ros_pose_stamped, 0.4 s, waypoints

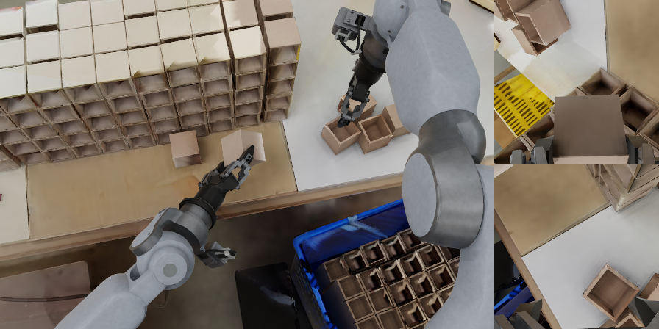R 640 -299 196, -2 15 -99, 87 -48 -9, 85. L 600 -82 148, 73 -55 -40, 10 67 -74, 60. Camera 193 -21 1136, 36 -6 -93, -18 -98 0
right_pose: {position: {x: 0.6404, y: -0.2989, z: 0.1955}, orientation: {x: -0.858, y: -0.507, z: -0.031, w: 0.072}}
right_gripper: {position: 0.0854}
left_pose: {position: {x: 0.6005, y: -0.0821, z: 0.1480}, orientation: {x: -0.119, y: 0.828, z: -0.390, w: 0.384}}
left_gripper: {position: 0.0600}

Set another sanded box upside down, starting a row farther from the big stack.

right_pose: {position: {x: 0.6509, y: -0.3005, z: 0.1850}, orientation: {x: -0.772, y: -0.629, z: 0.037, w: -0.081}}
right_gripper: {position: 0.0864}
left_pose: {position: {x: 0.5954, y: -0.0380, z: 0.1397}, orientation: {x: -0.282, y: 0.847, z: -0.387, w: 0.232}}
left_gripper: {position: 0.0439}
